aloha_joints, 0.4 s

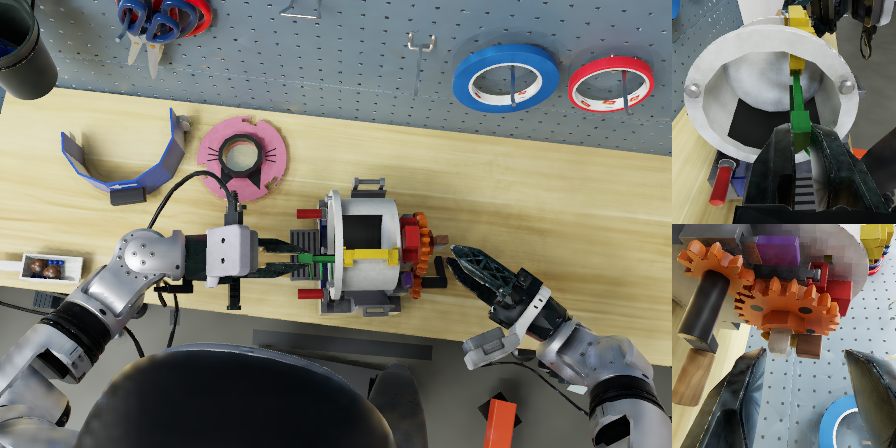R joints -24 -48 35 42 -80 -45 -60, 244 -141 127, 51 85 -14, 11 9 99, 45. L joints -18 39 -31 16 -22 -22 -52, 218 38 138, 18 -93 -31, -98 -15 -9, 9. Camera 105 -19 811, 23 3 -97, 14 -99 0
[-0.307, 0.686, -0.533, 0.271, -0.378, -0.377, -0.907, 0.11, -0.412, -0.846, 0.603, 0.727, -1.398, -0.792, -1.040, 0.55]

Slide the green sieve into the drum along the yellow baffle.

[-0.327, 0.651, -0.554, 0.247, -0.353, -0.325, -0.866, 0.00, -0.412, -0.846, 0.603, 0.727, -1.398, -0.792, -1.040, 0.56]
